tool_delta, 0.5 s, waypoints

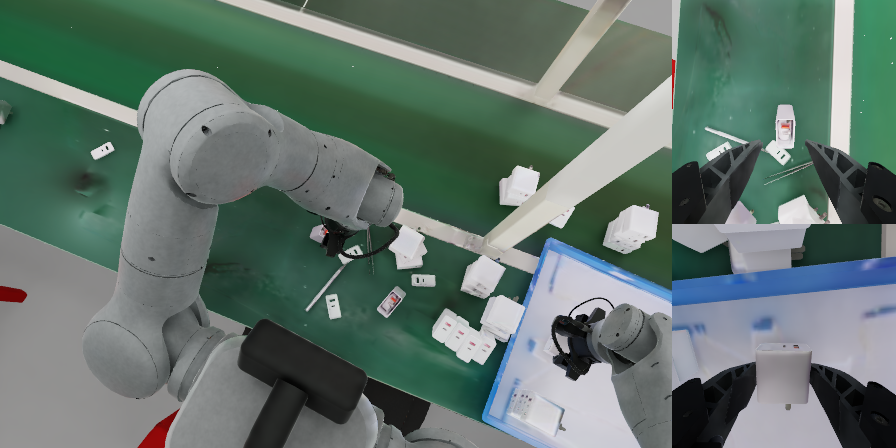R 480 974 35, -1 100 1, 54 0 84, 55. L -5 906 268, -21 98 7, 33 0 94, 51. Camera 1014, 0 95 30, 100 0 0

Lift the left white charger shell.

R499502509500500500460 L500503520500500500501
